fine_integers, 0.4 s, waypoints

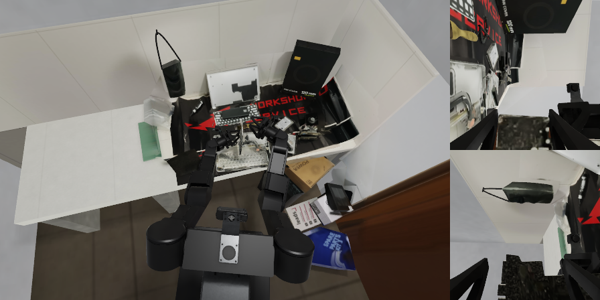R 627 -81 258, 50 86 1, 1 0 -100, 76. L 627 -19 126, 54 -84 0, -1 -1 100, 52. Camera -40 12 1292, 43 3 -90, 8 -100 1
62727,-8090,25833,-15273,4052,-4221,7586,62707,-1940,12649,15241,4393,4638,5158

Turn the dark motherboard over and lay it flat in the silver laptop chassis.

62373,-5869,25938,-15195,3974,-4322,7498,62549,-1969,12307,15252,4458,4613,4012
